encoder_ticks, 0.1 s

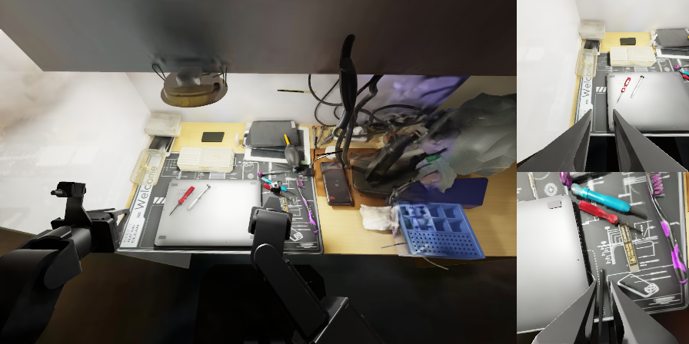R joints 8 -8 40 -98 18 -48 80, 376 -10 41, 33 -6 -94, -17 -98 0, 20. L joints -39 -35 11 131 33 14 -45, 354 336 172, 72 -1 -70, -1 -100 0, 30. Torso joints 40. Base. Camera 219 26 594, 50 0 -87, 0 -100 1
2142,1958,2503,935,2257,1506,2956,20,1602,1655,2169,3539,2421,2210,1537,30,40,0,0,2048

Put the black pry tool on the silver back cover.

2142,1958,2504,935,2257,1505,2956,20,1600,1657,2170,3540,2422,2210,1536,30,40,0,0,2048
